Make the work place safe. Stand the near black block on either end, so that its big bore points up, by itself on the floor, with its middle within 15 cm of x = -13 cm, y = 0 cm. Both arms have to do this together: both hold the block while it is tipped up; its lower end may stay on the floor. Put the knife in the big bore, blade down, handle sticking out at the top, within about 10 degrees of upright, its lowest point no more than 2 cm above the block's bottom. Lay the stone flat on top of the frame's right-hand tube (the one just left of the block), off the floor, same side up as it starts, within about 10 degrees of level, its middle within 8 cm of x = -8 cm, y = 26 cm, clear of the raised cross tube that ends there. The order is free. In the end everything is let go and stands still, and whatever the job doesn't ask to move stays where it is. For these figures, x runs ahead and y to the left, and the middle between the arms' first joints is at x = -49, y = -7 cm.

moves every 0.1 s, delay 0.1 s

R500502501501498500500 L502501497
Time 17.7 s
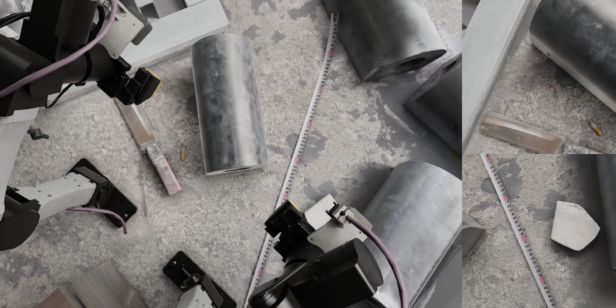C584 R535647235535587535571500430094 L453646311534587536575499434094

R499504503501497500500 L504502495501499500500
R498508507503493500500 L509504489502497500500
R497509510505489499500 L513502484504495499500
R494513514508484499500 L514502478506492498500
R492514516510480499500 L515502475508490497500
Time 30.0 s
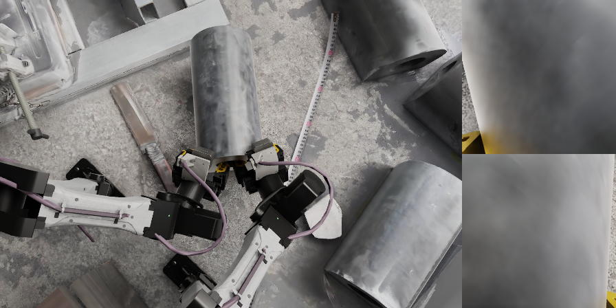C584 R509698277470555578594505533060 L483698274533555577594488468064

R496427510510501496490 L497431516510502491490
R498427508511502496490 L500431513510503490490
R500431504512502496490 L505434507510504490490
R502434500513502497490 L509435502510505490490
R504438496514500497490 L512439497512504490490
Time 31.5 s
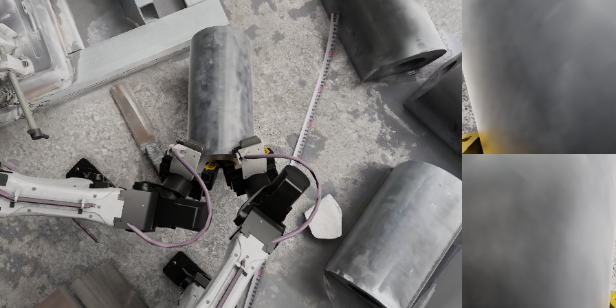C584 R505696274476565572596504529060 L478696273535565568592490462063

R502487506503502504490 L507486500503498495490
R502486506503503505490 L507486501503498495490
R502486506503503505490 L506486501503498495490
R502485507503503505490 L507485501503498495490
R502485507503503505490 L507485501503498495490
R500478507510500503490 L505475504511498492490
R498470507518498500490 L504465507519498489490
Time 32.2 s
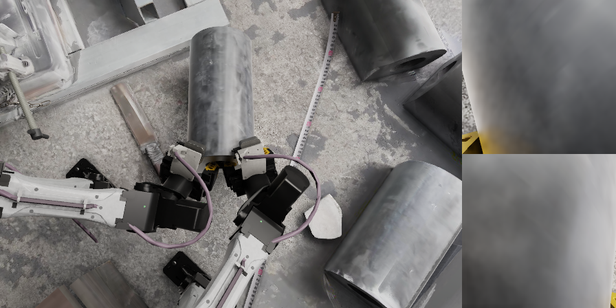C584 R505697274476565572596503529060 L478696273535565568592491462063

R494467507519498500490 L501462509521498489490
R491461508518497500490 L499456512521498488490
R488456508516498500490 L496451514519499487490
R485453507514500500490 L493448515517501487490
R483450507513502500490 L490445515515502487490
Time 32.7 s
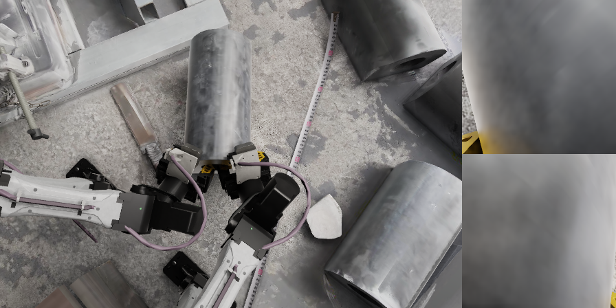C584 R502699272479563575597502525060 L475698272537563568590492458062

R482448508512502500490 L490444516513503487490
R482445508512503499490 L490441516511504487490
R483444509511504499490 L490440515510504487490
R484443509512505499490 L491438515509505486490
R485441511512505498490 L492437515508505485490
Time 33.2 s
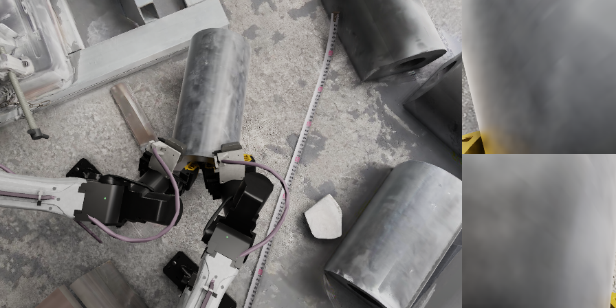C584 R494695271487567573599504514060 L467694274545565561585490449061

R486440512512506498490 L493435514508507484490
R487438513512506497490 L493433513507508484490
R487437515512507497490 L494432514507508483490
R488437515512507497490 L494431513507509483490
R490437516512508497490 L495431513508510484490
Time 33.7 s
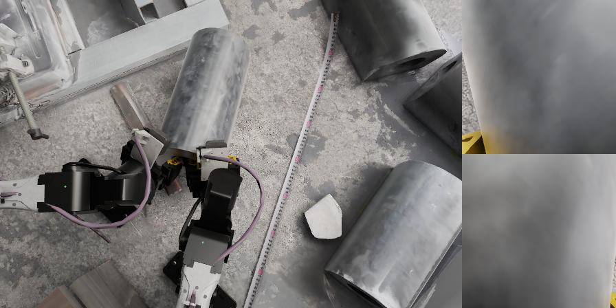C584 R486691271494571570600505504060 L460691277550568554580488441061

R491437517512509497490 L495431512508511485490
R492437518512509497490 L496431512508512486490
R493437518512510497490 L498431512509513486490
R496439518512511496490 L500431512509514486490
R499440518512511495490 L503432511510515486490
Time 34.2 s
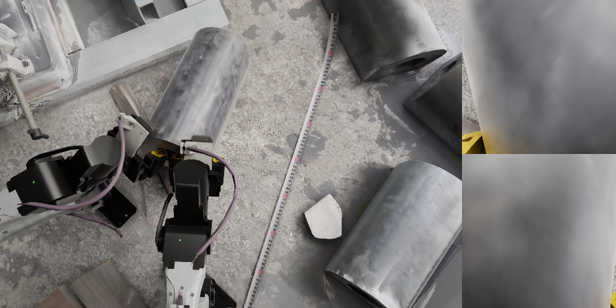C584 R478688272501576565599507490060 L453687281555572542572486432061

R507442517511510495490 L510431509510515485490
R514444516511509494490 L517430507510514484490
R522446514510506493490 L524430501510511483490
R529449511510504493490 L529430496509509482490
R528450510511504492490 L528432496510508481490
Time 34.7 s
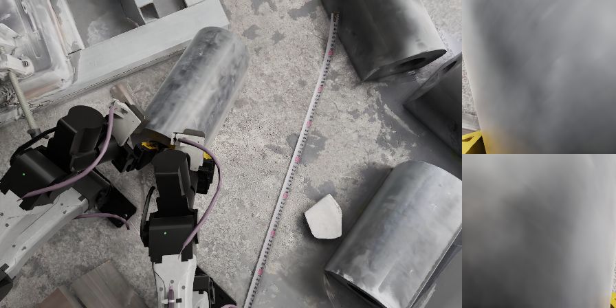C584 R475685273503579561599508485060 L451684284555575536568484429061

R532451508511500493490 L532432491509505481490
R530453509511501493490 L530434492509506481490
R533453508511499494490 L533433489508503481490
R529454509512501494490 L529434491509505481490
R531453508511498494490 L532434489508502481490
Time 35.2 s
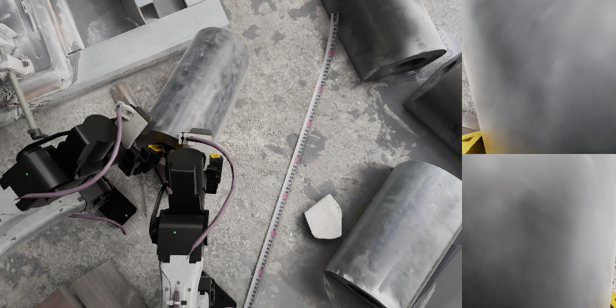C584 R479683272499581559599508490060 L454683281552577537572483433061

R528454510512500494490 L529435492508504481490
R530454510511497495490 L531434490507501481490
R532453510511494496490 L534434488506499481490
R529454511512496496490 L531435491507500481490
R528454512512495497490 L531435491507499482490
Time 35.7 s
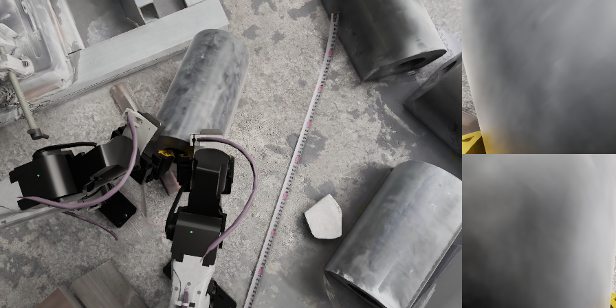C584 R485682271494582557600508499059 L459681278548578540578483440061

R530454513511493498490 L532435491507497483490
R533453514511491499490 L535435490506495483490
R532454515512490499490 L535436491506494483490
R531455515512490500490 L534437493507494484490
R531456516512489501490 L534438494507493484490
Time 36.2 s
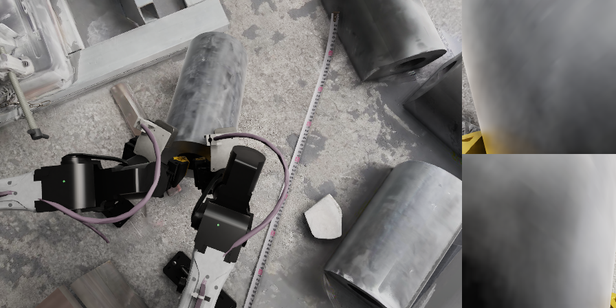C584 R493680270486584552599509512059 L466679273542580544586481452061

R530456517513489501490 L533439496508493484490
R529457518513489502490 L532440497509493485490
R528458519513489502490 L531441498509493486490
R527459520514489503490 L530442500509492486490
R526460521514488503490 L529444501509492487490
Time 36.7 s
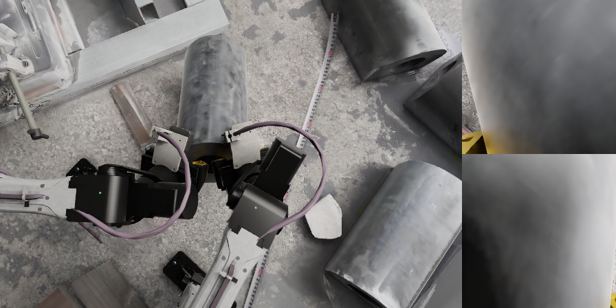C584 R502677270478586545596511527059 L475676269535581547592480467061

R520460521515489504490 L524446504509493487490
R515460521515490504490 L519449507509494487490
R505461520516493505490 L509453510510497489490
R497461518517495506490 L501456513510500490490
R488461514517499507490 L491459513510503491490
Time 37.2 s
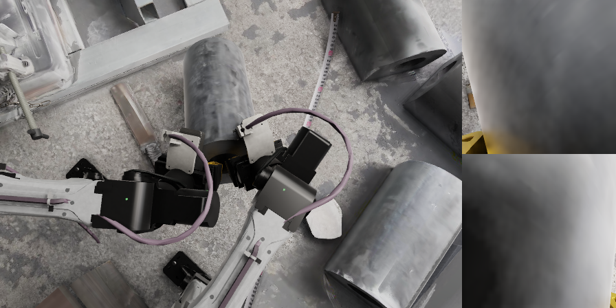C584 R507675271474588540592511537059 L480674268530582548595478478060

R480459510517501507490 L483461513509506492490
R473459506516504507490 L476462512509511493490
R467459502515507508490 L471463511509513493490
R466460500515508507490 L470464511509515493490
R467460500514509506490 L471464510508515493490
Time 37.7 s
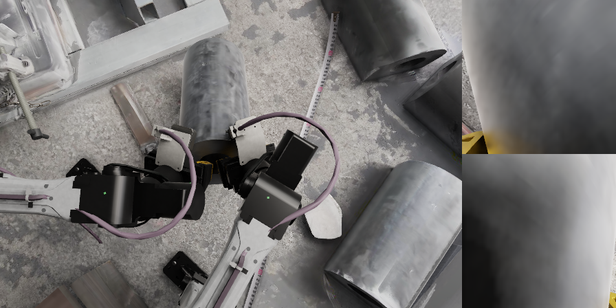C584 R501674269477588542596512527059 L474673268535583543592477469060

R468461500513509506490 L473464510508516493490
R469461500513509505490 L475464510508516492490
R470461500513510504490 L477463509508516492490
R472461500512510504490 L479463508508517492490
R474460500512511503490 L480462508508517491490
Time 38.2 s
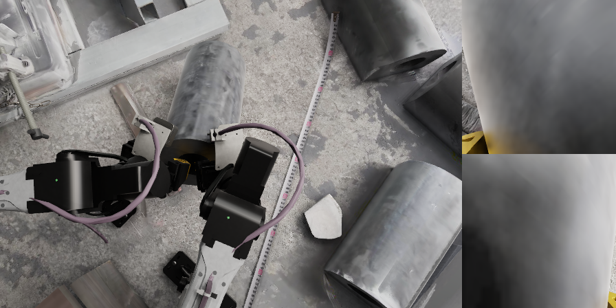C584 R492673267483589543598514511059 L465672270540585534587477456060

R475460501512512502490 L482462508508518491490
R477460501512513502490 L484462507508519490490
R479459502512513501490 L487462507507520490490
R481459503511513500490 L490462507507521489490
R483459505511514499490 L493463506506521489490
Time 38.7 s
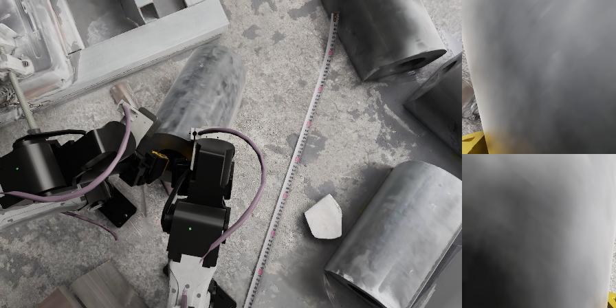C584 R482671266490590542599514493059 L456670274544586524578476442059

R485459506511514498490 L496463506506521488490
R487460508511514497490 L499463507505521487490
R496461508512510497490 L506464504506517487490
R499461509512509496490 L509464504506516485490
R498461509512507495490 L511464504505515485490
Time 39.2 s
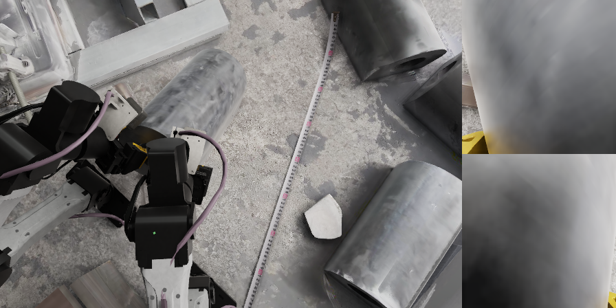C584 R472670265496591541596515475059 L448669278547587514566476429059

R499461510512508495490 L512464504505515484490
R502461510513507494490 L514464504505514483490
R504462510513507493490 L516465503505513482490
R505461510513507493490 L517465503505513482490
R509462510513505493490 L520465502505511481490
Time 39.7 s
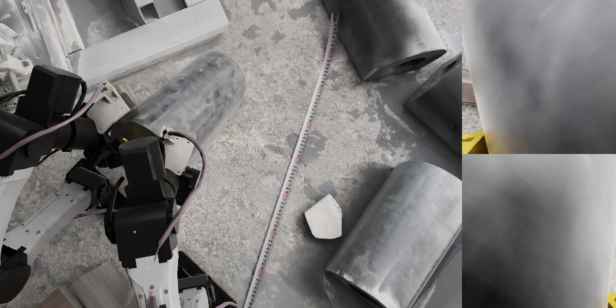C584 R467670265500592540593515466059 L444668280547588508559475423059

R511461511513505492490 L521464502505510481490
R511461511513504492490 L522464502504510480490
R512461511514504492490 L523464501504509480490
R514461511514503492490 L525464500504508480490
R516461510514501491490 L526464500504507480490
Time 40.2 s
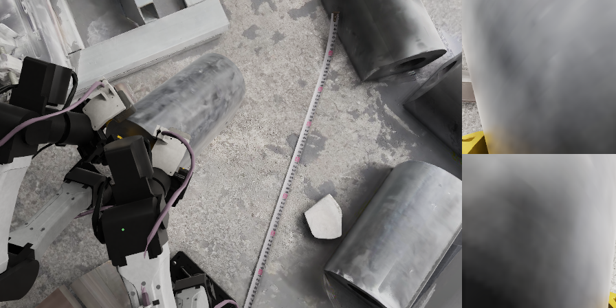C584 R464670265502592539591514462059 L442668281547588506556475421059

R517461510514501491490 L527464500504507480490
R517461511514501492490 L527464499504506480490
R517461511514501492490 L527463499504506480490
R517461510514501492490 L527464499504506480490
R517461510514501491490 L527464500504506480490
R517461510514501491490 L527464499504506480490
R517461511514501492490 L527464499504506480490
R517468518512505493506 L529464509507508483506
R515475525509509494500 L532464519510509486500
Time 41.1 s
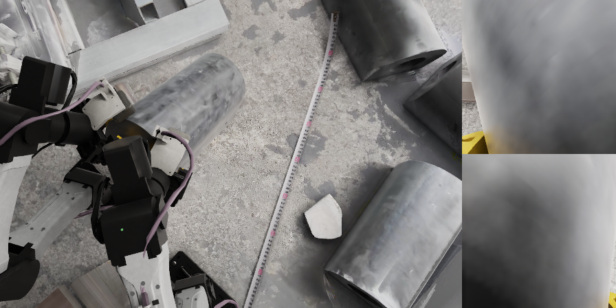C584 R464670265502592539591514462059 L442668281547588506556475421059

R518471528510509494500 L534460523510508485500
R521469531511509495500 L535456525509506484500
R524467534512508496500 L538455528509505483500
R526465536513508497500 L540454531509503482500
R527465538513508497500 L542454532508502482500
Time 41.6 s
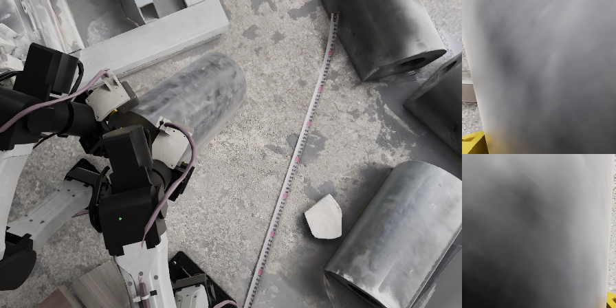C584 R467666269505592538589512457058 L444665284545589504557475422059

R527467538513507498500 L542456532507502482500
R527468538512506498500 L542458532507502483500
R526470538511505498500 L541460531506502483500
R526472537511505498500 L541463531506502484500
R524474536511504498500 L541467532505501485500
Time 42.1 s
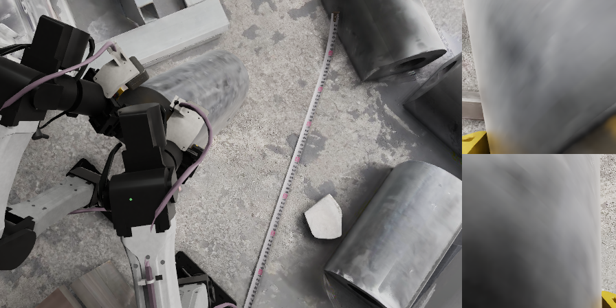C584 R473661278508591541586515452058 L451659293547588505561472426059

R524477536510504499500 L541470531504501486500
R523479536509504499500 L540472531504501487500
R522481535508503499500 L540475531503501488500
R520484534507502499500 L539477530503501489500
R520486534507501499500 L538480529503502490500
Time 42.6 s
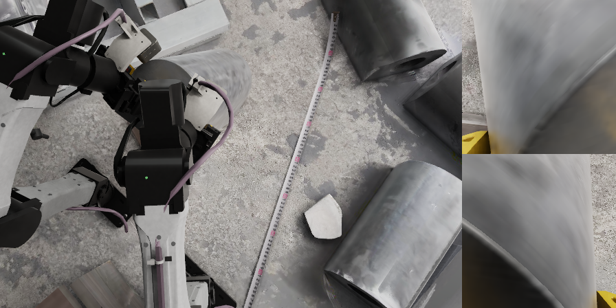C584 R481656288510588546582519446057 L459655303549587508566469431059

R519489535506500499500 L537482528503502491500
R518491534505500498500 L537485528503502491500
R517494533505499498500 L536488527503502493500
R516497532504499498500 L535491525503502495500
R515499531503498498500 L534494524502503496500
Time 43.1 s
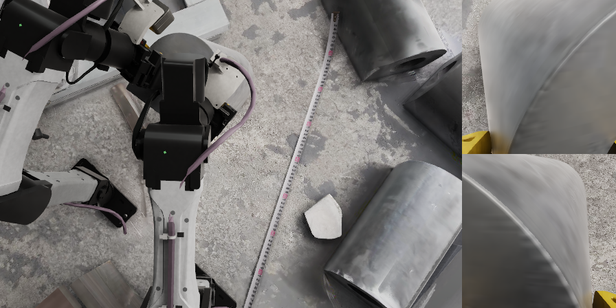C584 R489652298514585551578522441057 L466651314552585512570466437059

R515501531502498498500 L534496523502503497500
R513503530501497498500 L533498522502504498500
R511505529501497498500 L532501520502504499500
R509507527500496498500 L530503517502504499500
R507508524500495498500 L527504514502505500500
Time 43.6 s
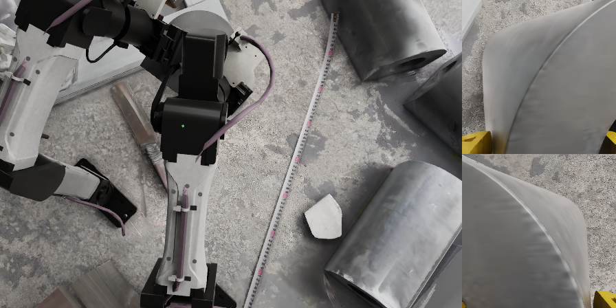C584 R496651307518583553575524438058 L473650323553584516573465442058

R504508522499495498500 L526505512501505501500
R502509520499494498500 L524505509501505501500
R501508518499494498500 L523505508501505501500
R500508516498494499500 L521505506501506501500
R499507517498494499500 L521504505501506500500
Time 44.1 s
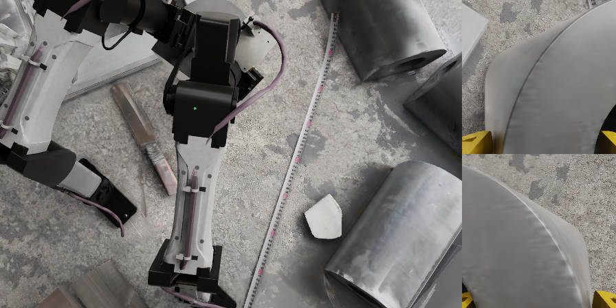C584 R501651314522580555573524436057 L478650330552583520575466444057

R496507513498493499506 L519504501500506500500
R495506511499493499500 L518504500500506500500
R494505510499493499500 L518503500500506500500
R495505511499493499500 L519503501500506500500
R496504512499494499500 L519502501500506500500
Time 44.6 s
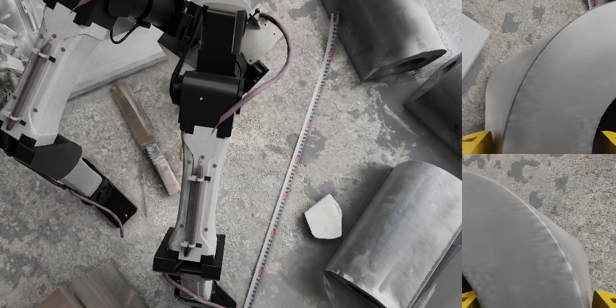C584 R504651318524579556572524435057 L481651333552583521576466445057

R496503511499494499500 L519501500501506500500
R494502508499493499500 L518501498501506499500
R493501507500493499500 L516500496501506499500
R494500508500494499500 L516500496500506499500
R494500508500494499500 L516500496500506499500
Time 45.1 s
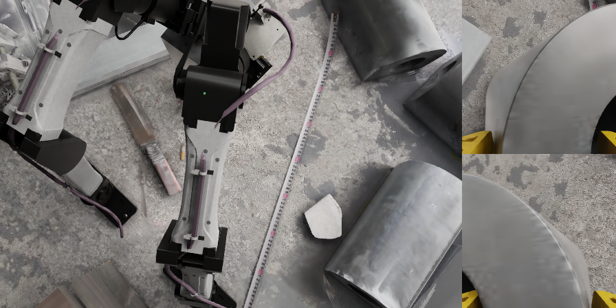C584 R505652319525579556572524435056 L482651335552583522577466445057

R494500508500494499500 L516500496501506499500
R494500508501494499500 L516500496501506499500
R494500508501494499500 L516500496500506499500
R494500507501494499500 L516500496500506499500
R494500507501494499500 L516500496501506499500
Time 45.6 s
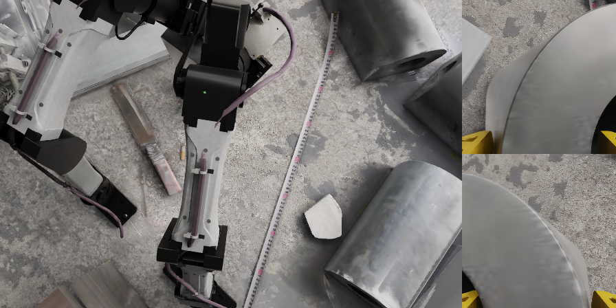C584 R505651320525579556572523435056 L482651335552583522577466445057

R494500507501495499500 L516500496501506499500
R494500507501495499500 L516500496501506499500
R494500507501495499500 L516500496501506499500
R494500507501495500500 L516500496500506499500
R494500507501495500500 L516500496501506499500
R494500507501495500500 L516500496500506498506
R494500507501495500500 L515500495500506498500
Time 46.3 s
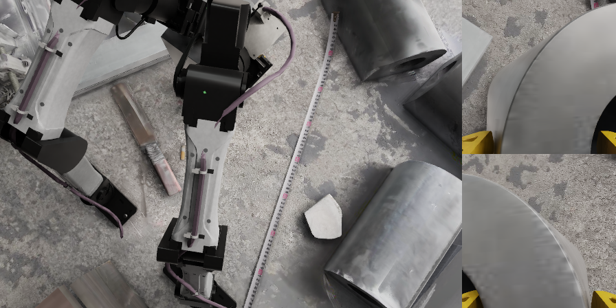C584 R505651320525579556573523435056 L482651335551583522577467445057

R494501507501495500500 L515500496500506498500
R494500507501495500500 L515500496500506498500
R494500507501495500500 L515500496500506498500
R494500507501495500500 L516500496500506498500
R494500507501495500500 L516500496500506498500
R494500507501495500500 L515500496500506498500
R494500507501495500500 L515500496500505497500
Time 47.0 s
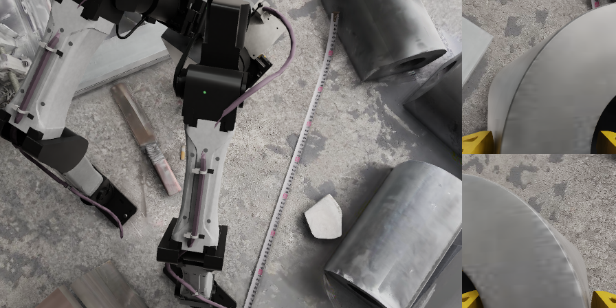C584 R505651320525579556573523435056 L482651335551583522577468445056

R496499505501496501490 L513498496500505497490
R499497505501497501490 L510497496500504497490
R503493503502499502507 L506493497501503496507
R507490502503500503500 L501490498501501496500
R511487500503501503514 L498487498502500496514
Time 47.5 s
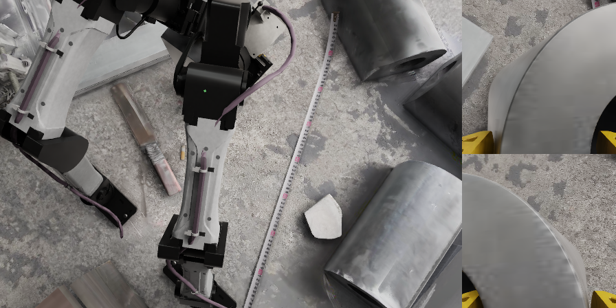C584 R506651320525580555573522435055 L482651335550583522577468445056

R514485499504503504505 L494484499502499495505
R512484496505504503507 L493482499502499495507
R510485494505505501500 L496479496502499495500
R510482491506507498508 L495473495503499494507
R510475485507508496505 L496465495505498493500
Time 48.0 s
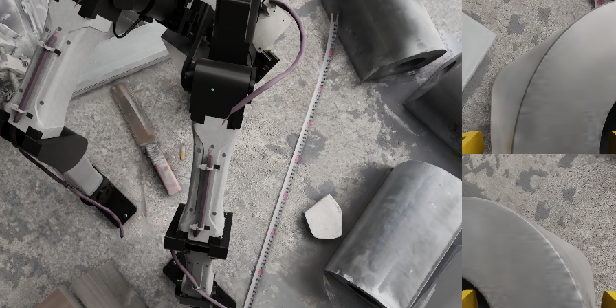C584 R507649322521578559574526438068 L480651335550584522577468445069

R513466478508510494500 L494459492507500493500
R516460470508512493500 L491456489508501494500
R523461460506513493500 L484458483510505496500
R529465453504514495500 L480460478512508498500
R527474461503513497500 L484467482511506498500
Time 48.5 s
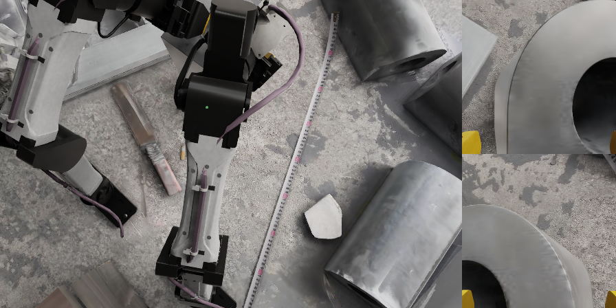C584 R507642318526573564574528438071 L477643332551583524575471441071

R532483459500514498500 L483469481513508499500
R535492455497514500500 L480475477513509501500
R535495454497513501500 L479480476512509503500
R533497451497513501500 L478487474511510505500
R529500450496511502500 L479493474511511506500
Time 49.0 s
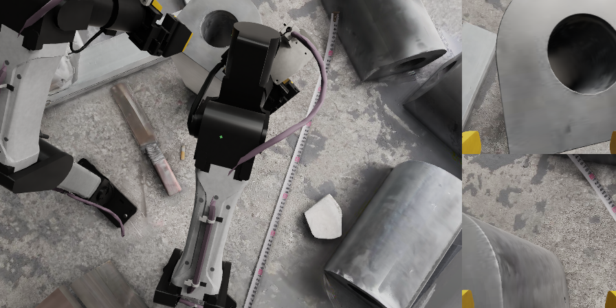C584 R516640306531575559568526431071 L472635324552581527567481428071

R525501453496510502500 L481496476509511507500
R525507454496510502505 L483498475509512507500
R523513454495510502505 L486499475509512507500
R523513456496510501500 L487501475508512506500
R522514457496510501506 L491503474508512506500
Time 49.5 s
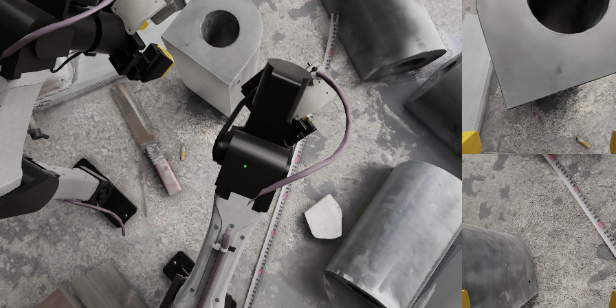C584 R524648291532581549561522424075 L465637314548584527554496416071

R521516456496510501506 L492506473507513507500
R520516458496510500500 L494506475507512506500
R519517458497510499505 L495508477507512506495
R519518457497510499505 L496510477506513507495
R517517459497510499500 L497509480506512506500
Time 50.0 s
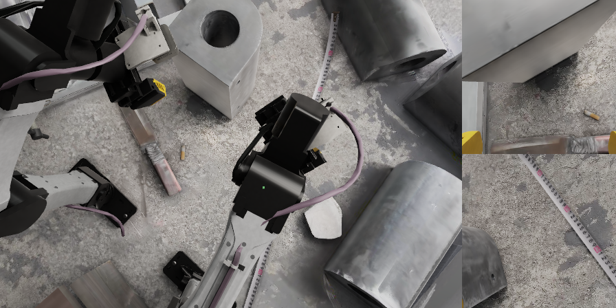C584 R530657280533584543556519419084 L463641305544587523539505408068

R517518459497510498505 L498511481506512506500
R516520459497510498505 L499513480506512506500
R515519459497510498500 L499512481506511505500
R515519459497510498505 L499513482505511505495
R515520459497510497505 L499514482505512506495
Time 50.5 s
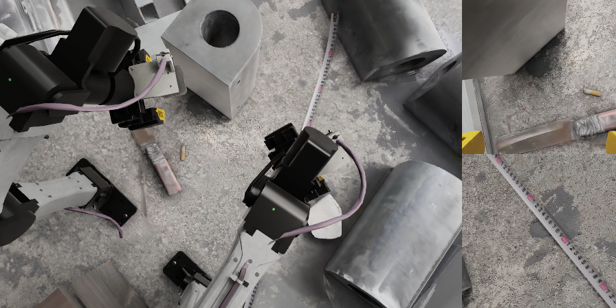C584 R535668269535586537550516415090 L464648296538590519520512403066

R514520460496510498500 L499514483504511506500
R514521459496510498500 L500515484505511506500
R515523458496511497500 L500516484505512505500
R513522459496510497500 L499515484504511505500
R512523458496510497500 L499516484504511505500
